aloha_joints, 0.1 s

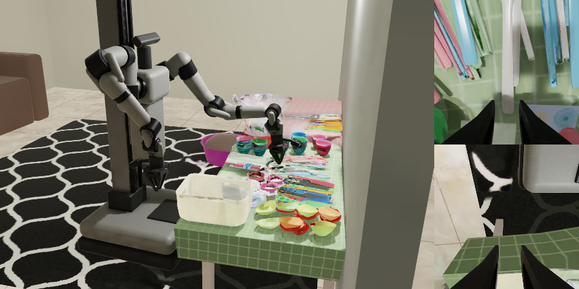R joints -96 74 -131 -115 -66 -28 -24, 168 -282 79, 0 -1 -100, 1 100 -1, 21. L joints -26 11 -2 -76 13 88 -6, 533 256 33, 16 0 -99, -3 -100 0, 23. Camera 910 -1657 821, -32 88 -34, 94 34 0
[-0.454, 0.191, -0.027, -1.318, 0.223, 1.532, -0.097, 0.26, -1.674, 1.289, -2.285, -2.009, -1.147, -0.481, -0.420, 0.23]

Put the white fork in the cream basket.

[-0.444, 0.187, -0.023, -1.309, 0.219, 1.506, -0.093, 0.27, -1.674, 1.289, -2.285, -2.009, -1.147, -0.481, -0.420, 0.23]
